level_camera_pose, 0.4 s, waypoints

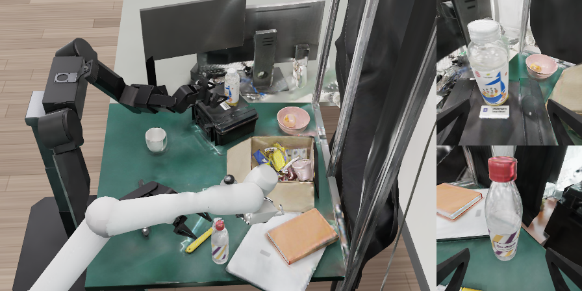R -60 1622 1147, 77 36 -52, -56 -1 -83, 91. L 4 1526 1786, 80 34 49, 53 -1 -85, 93. Camera 1769, 0 72 69, 100 0 0
R485906537577536448444499417091 L501881697580534549553499415093

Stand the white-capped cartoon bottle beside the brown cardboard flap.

R485904538578534448445500417092 L501881703577534554558499419096
